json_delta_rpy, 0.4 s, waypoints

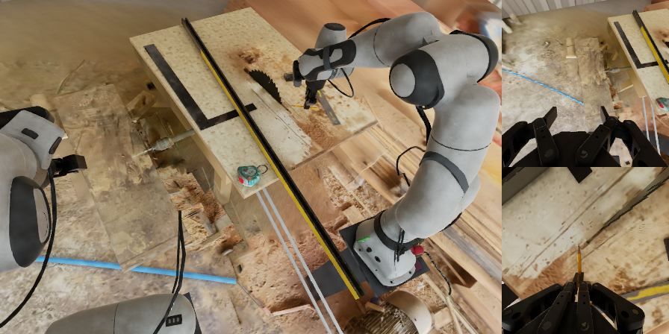R 581 -405 79, -6 1 -100, 89 -45 -6, 6. L 344 449 397, 47 1 -88, -1 -100 -1, 88. Camera -75 253 992, 43 -30 -85, -39 -91 12

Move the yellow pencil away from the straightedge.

{"right": {"position": {"x": -25.1, "y": -142.0, "z": -1.5}, "rotation": {"roll": -1.4, "pitch": -0.3, "yaw": -26.1}, "grip": 0.00}, "left": {"position": {"x": -0.1, "y": 0.0, "z": 0.1}, "grip": 1.00}}
